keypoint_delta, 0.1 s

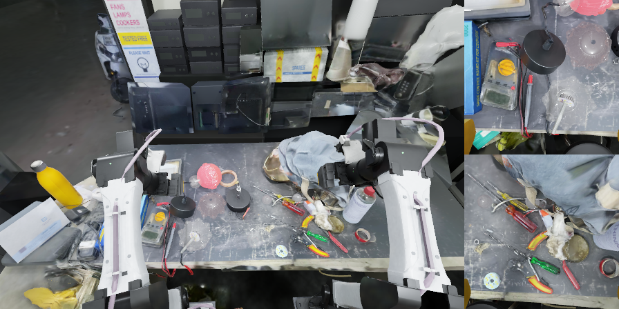R 305 516 399, -3 87 49, 100 1 4, 94. L -234 530 386, 0 89 45, 100 -1 2, 94. Camera 842, -2 71 70, 100 3 0

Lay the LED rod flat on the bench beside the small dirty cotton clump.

R497500497499499501499499503
